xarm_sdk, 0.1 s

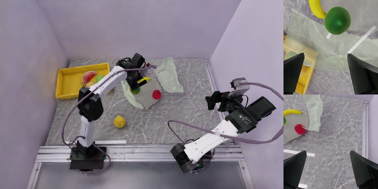R 187 -349 345, 94 16 -31, 17 -99 2, 84. L 401 64 161, 42 -13 -90, -81 -49 -31, 85. Camera -177 8 952, 52 -1 -85, -1 -100 1
right.set_servo_cartesian([186.8, -348.9, 344.7, 177.2, -72.0, 12.4])
right.set_gripper_position(828)
left.set_servo_cartesian([401.3, 64.1, 161.5, -161.1, -17.8, -65.0])
left.set_gripper_position(836)

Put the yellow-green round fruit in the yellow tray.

right.set_servo_cartesian([186.8, -348.8, 344.7, 177.3, -72.1, 12.5])
right.set_gripper_position(836)
left.set_servo_cartesian([403.5, 57.5, 132.7, -159.7, -14.4, -66.9])
